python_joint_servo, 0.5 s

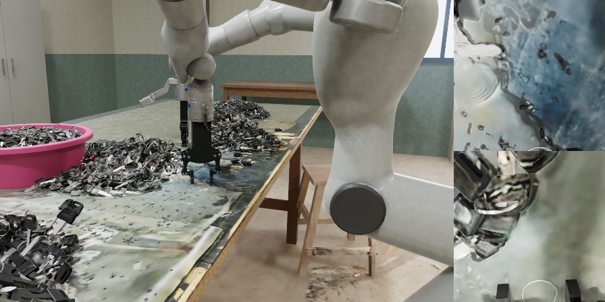R joints 92 26 -134 -39 90 61 34, 555 -342 13, 1 0 -100, 35 -94 0, 39. L joints -102 10 125 -94 -130 52 23, 347 13 13, 0 0 -100, -86 -50 0, 37. Camera -18 879 294, 32 -92 -23, -94 -33 1
right.servo_j([1.609, 0.459, -2.340, -0.676, 1.579, 1.058, 0.591])
right.gripper.move(0.039)
left.servo_j([-1.780, 0.170, 2.189, -1.643, -2.265, 0.914, 0.401])
left.gripper.move(0.037)

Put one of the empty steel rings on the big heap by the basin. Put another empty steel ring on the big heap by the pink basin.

right.servo_j([1.590, 0.469, -2.293, -0.671, 1.541, 1.073, 0.589])
right.gripper.move(0.017)
left.servo_j([-1.774, 0.165, 2.196, -1.638, -2.274, 0.913, 0.410])
left.gripper.move(0.017)
